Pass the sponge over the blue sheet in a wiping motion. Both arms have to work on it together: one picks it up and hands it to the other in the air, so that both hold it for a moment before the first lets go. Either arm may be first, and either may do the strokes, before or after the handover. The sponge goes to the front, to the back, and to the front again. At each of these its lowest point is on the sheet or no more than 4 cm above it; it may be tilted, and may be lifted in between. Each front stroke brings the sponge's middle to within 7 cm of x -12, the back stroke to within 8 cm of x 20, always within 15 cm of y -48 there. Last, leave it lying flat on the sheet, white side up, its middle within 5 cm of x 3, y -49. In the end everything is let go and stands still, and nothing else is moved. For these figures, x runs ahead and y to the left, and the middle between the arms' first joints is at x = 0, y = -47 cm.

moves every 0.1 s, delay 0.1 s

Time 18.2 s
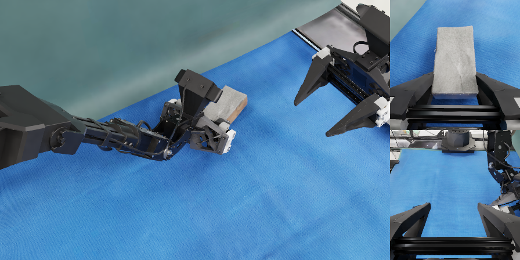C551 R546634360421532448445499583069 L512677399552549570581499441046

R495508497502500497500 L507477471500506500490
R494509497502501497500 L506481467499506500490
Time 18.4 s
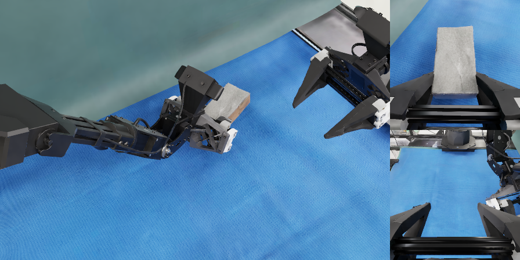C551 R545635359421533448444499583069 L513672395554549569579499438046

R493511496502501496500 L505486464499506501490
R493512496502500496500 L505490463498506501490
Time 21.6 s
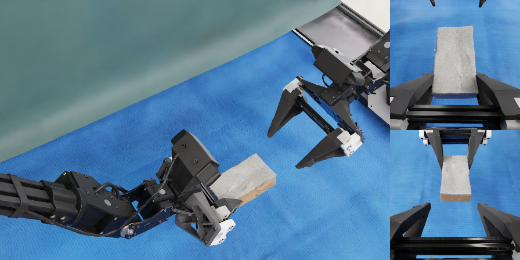C551 R536650355426549453447500584069 L516660344573549547554499416046

hold
hold
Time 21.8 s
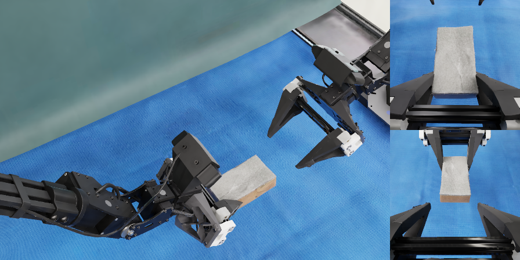C551 R536650355426549453446500584069 L516661344573550546554499416046

hold
R495505497501500499500
R491510495501500498500
R488512493
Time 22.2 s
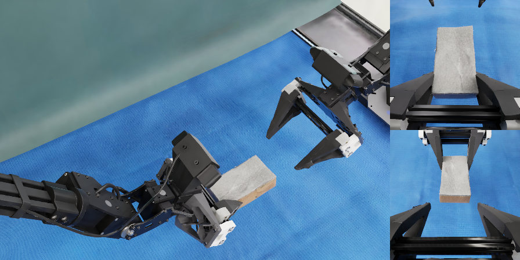C551 R535651355427550454446500584069 L516661344573550546554499416046

R486510492
R486508493
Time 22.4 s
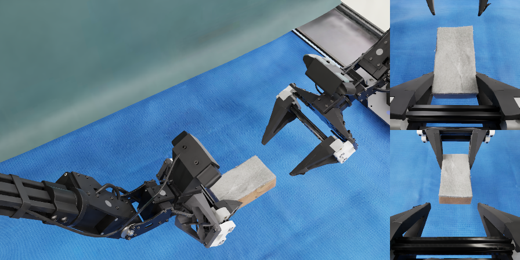C551 R533654353428551454446499584069 L516661344573550546554499416046

R488506493
R489506494
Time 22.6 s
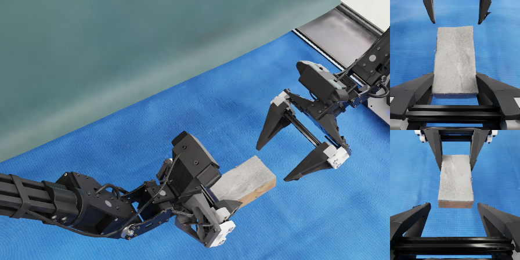C551 R531655352428551453445499584069 L516661344573550546554499416046

R489505494
R489506494
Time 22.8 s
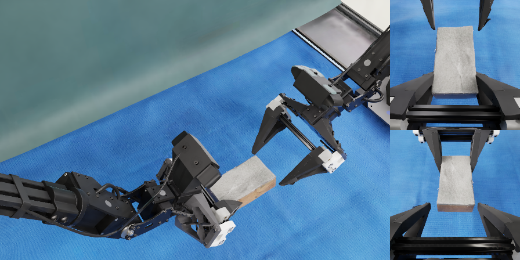C551 R529657350428551453446500584069 L516661344573550546554499416046

R488505494
R491503496
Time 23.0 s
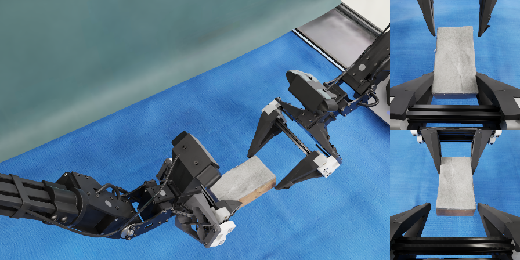C551 R528658349428551453446500584069 L516661344573550546554499416046

R493501496
R494502497
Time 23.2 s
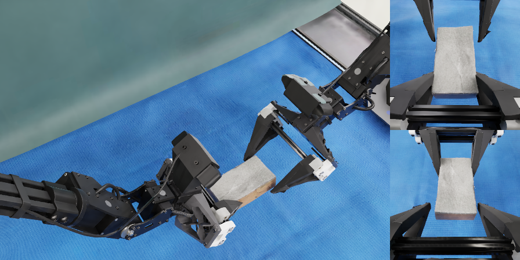C551 R526659348428551453446500584069 L516661344573550546554499416046

R493503496
R494501498
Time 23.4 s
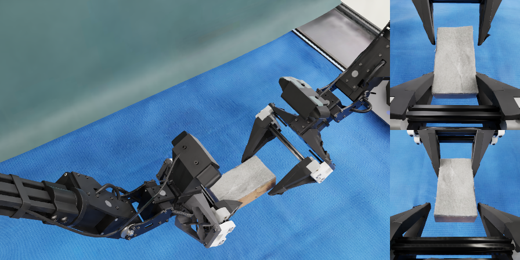C551 R525660348428551454446500584069 L516661344573550546554499416046

R494501498
R494501497
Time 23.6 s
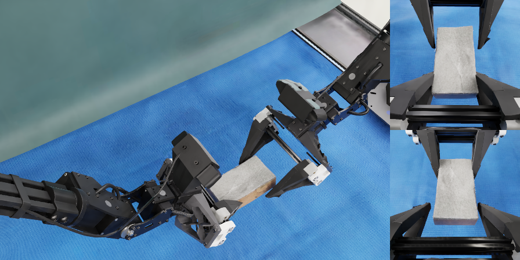C551 R524660347428552454446500584069 L516661344573550546554499416046

R494501497
R496500498
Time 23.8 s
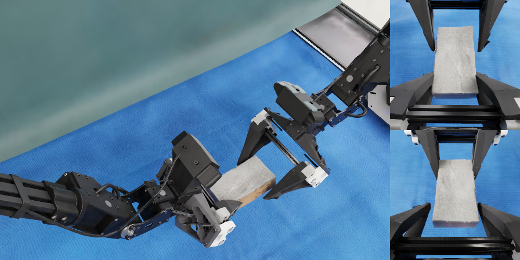C551 R523661347428552454446500584069 L516661344573550546554499416046

R497498499
R499498500
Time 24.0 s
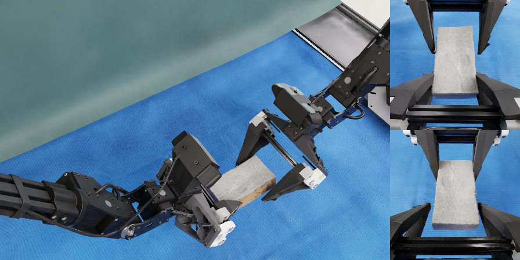C551 R523662346428552454446500584069 L516661344573550546554499416046

R499496500
R500497500
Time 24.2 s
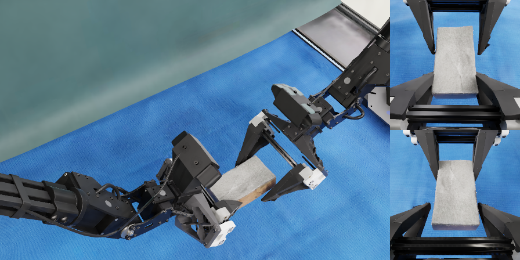C551 R523662346428551454446500584069 L516661344573550546554499416046

R499497501
R500497501
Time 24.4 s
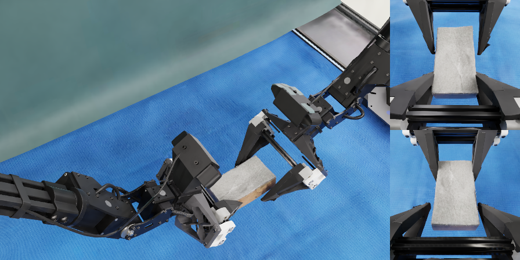C551 R523661346428551454446500584069 L516661344573550546554499416046

R500498500
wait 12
R500500500500500500465
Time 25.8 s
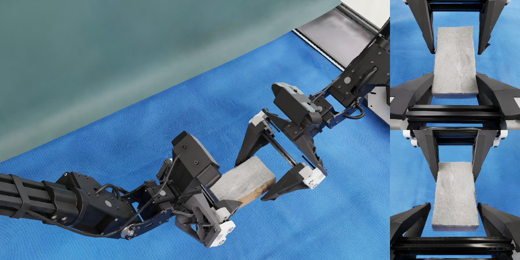C551 R523661346428551453446500584069 L516661344573550546554499416046

R500500500501500499465
R500500500501500500478
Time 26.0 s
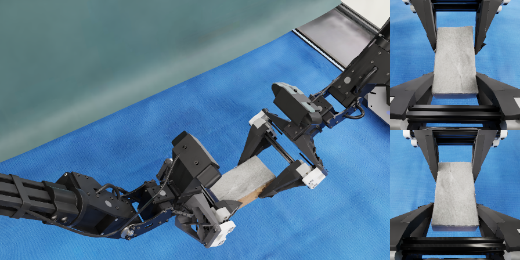C551 R522661346428551453446500584051 L516661343573550546554499416046

R500501500501500500489
R500501500500500500489
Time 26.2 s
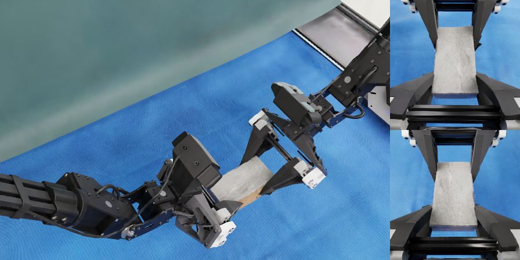C551 R522661346428551454446500584046 L516661343574550546554499416046

R500500500500500500489
hold
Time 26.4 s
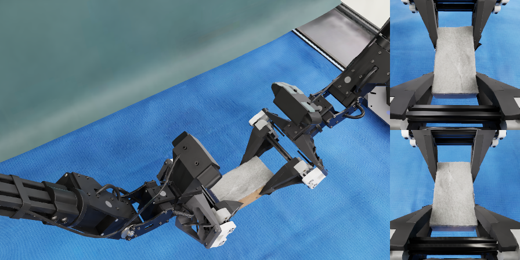C551 R522661346428551454446500584046 L516661343574550546554499416046

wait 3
L500500501500500500523
L500500501500500500523
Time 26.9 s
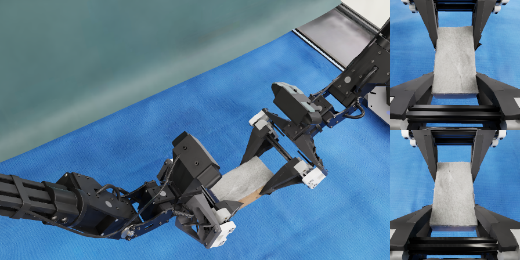C551 R522661346428551454446500584046 L516661343574550546554499416049

L500500501500500500516
hold
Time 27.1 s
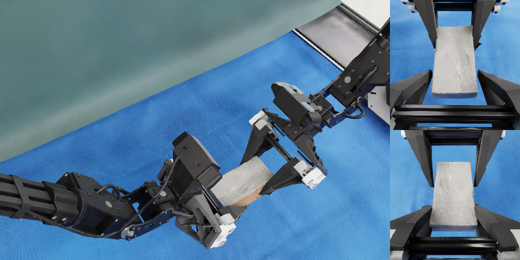C551 R522661346427551454446500584046 L516661343574550546553499415067

hold
hold
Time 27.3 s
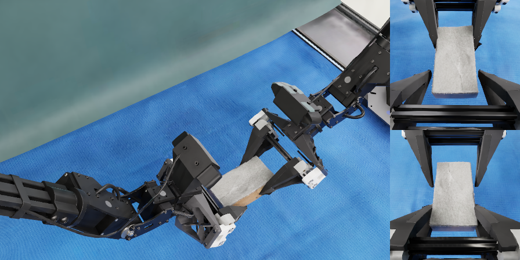C551 R522661346427551454446500584046 L516661343574550546554499416068

hold
R502510500 L494496496
R505520500 L488492492
R511534498501498499490 L480484487
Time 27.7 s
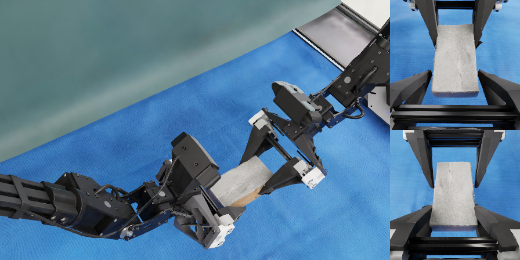C551 R522661346427550454447500585046 L515661343573550546554499416068

R514542496501498498490 L476478484
R519541489501496498490 L473477482
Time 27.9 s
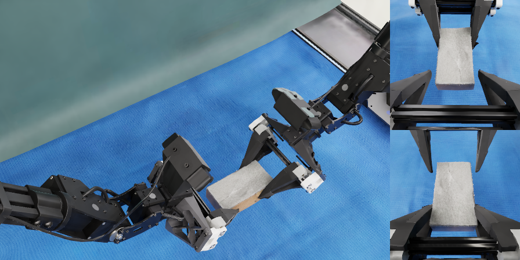C551 R523666346426549453447500585046 L511658341573550546554499416068

R522538485501494498490 L472477482
R525532479501492498490 L472479482
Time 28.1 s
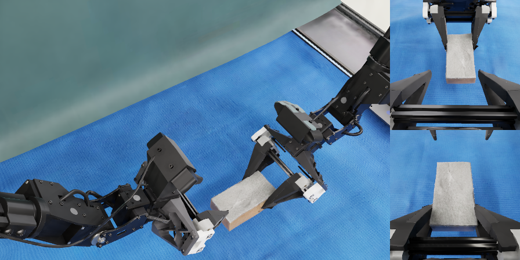C551 R525671344427549452445501583046 L507654338573550546554499416068

R527527475501491498490 L472480482
R528519471501490498490 L475482483
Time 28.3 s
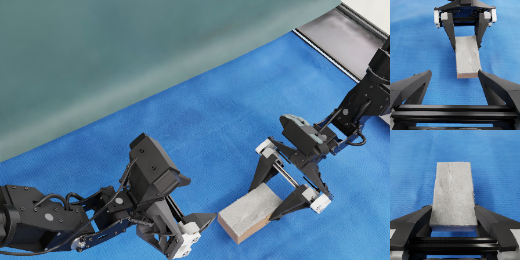C551 R528675340430549448441500581046 L502651335574550546554499416068

R528514470501490497490 L478485485
R525510472501491498490 L487492490
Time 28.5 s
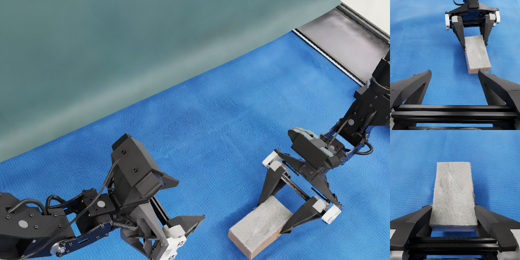C551 R533678335433549444436500577046 L498647332574549546554499416068

R521508473501492498490 L494498495
R508507492501498498490 L497502498
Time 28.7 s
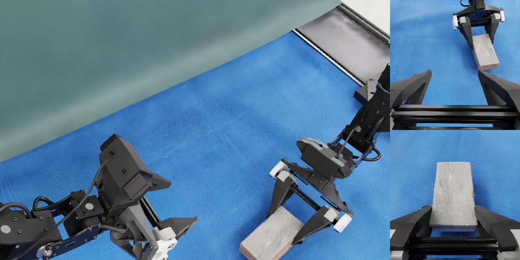C551 R537678330436550441432500573046 L495645330574549546554499416068

R496506511501503498490 L499501499
R485506527501508499490
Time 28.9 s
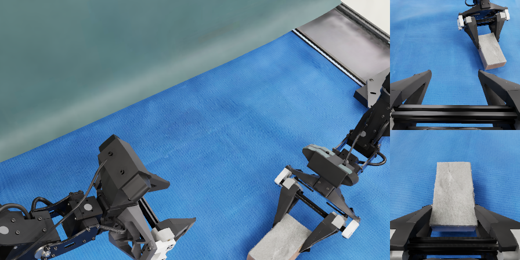C551 R538678328438550440431500572046 L495646330574549546554499416068

R479506537501511498490
R479506541501511498490
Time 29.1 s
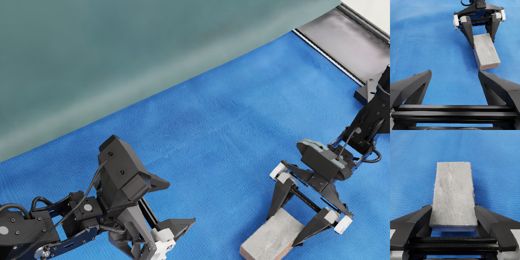C551 R535678332435549443434501575046 L495646330574550546554499416068

R480506541501511498490
R481505539500511499490
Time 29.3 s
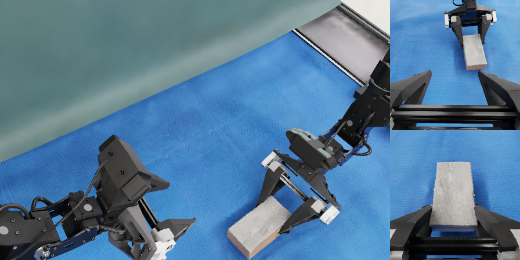C551 R530679338431550447439501580046 L495646330574550546554499416068

R481504539500511499490
R481504538501511499490
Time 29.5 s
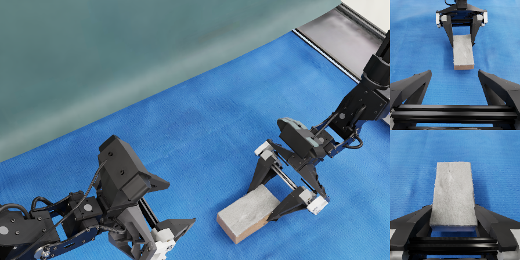C551 R526679345428550452445501583046 L495646330574550546553499416068

R481505539501511498490
R481505539501511498490
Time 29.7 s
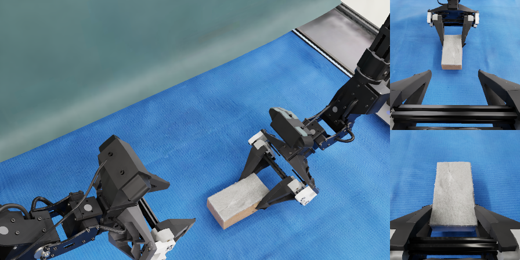C551 R522679351425550457451501587046 L495646330574550546553499415068

R481504538501511499490
R479503537500511499490
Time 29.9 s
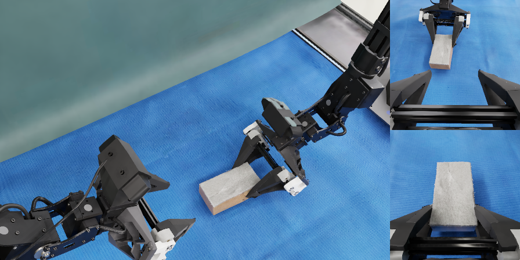C551 R519679358422550462457501590046 L495646330574550546553499415068

R478503536500511499490
R478504537500510499490
